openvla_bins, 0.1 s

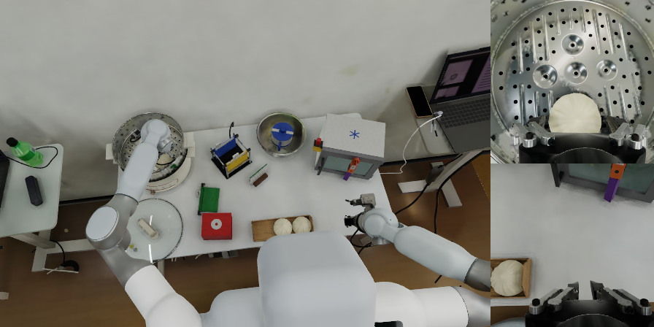R 400 215 1294, -1 10 99, 100 -9 2, 17. L -344 -24 1390, -17 26 95, 69 -66 30, 89. Camera 1409, -2 -43 -90

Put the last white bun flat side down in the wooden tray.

128 128 128 128 128 128 47 128 128 128 128 128 128 245
